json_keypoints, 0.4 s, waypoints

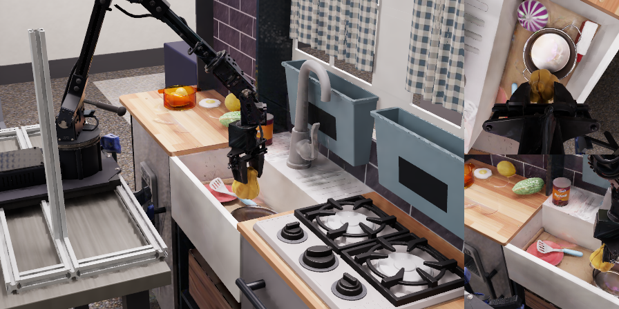R 291 -126 165, 3 -2 -100, -92 -39 -2, 32. Camera -195 -1134 697, 37 83 -41, 91 -41 0
{"arm": {"points": [287.0, -123.3, 285.2, 314.6, -115.7, 165.7, 266.4, -136.2, 164.8]}}

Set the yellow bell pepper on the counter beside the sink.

{"arm": {"points": [271.4, -17.1, 318.1, 287.3, -21.1, 198.8, 267.3, -21.1, 197.9]}}
